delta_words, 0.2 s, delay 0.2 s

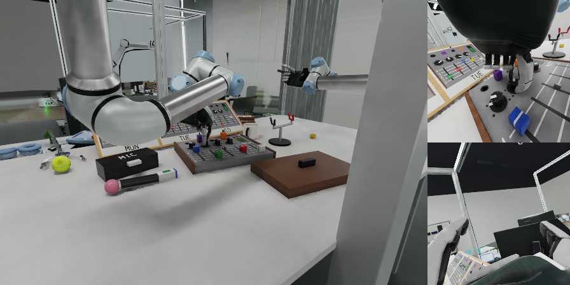R 475 3 1702, -92 -37 9, -2 27 96, 94, tips 37 78 213, 34 190 206, 11 102 144, -14 105 142, -31 108 141. L -42 336 1046, 0 100 0, 12 0 99, 44, tips -31 94 213, -33 150 214, -14 98 148, 10 103 143, 26 109 141. Camera 398, 0 31 95, 100 0 0

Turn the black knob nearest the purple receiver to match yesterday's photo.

Rm500500500 L down 1 close 11t500500500i501495499
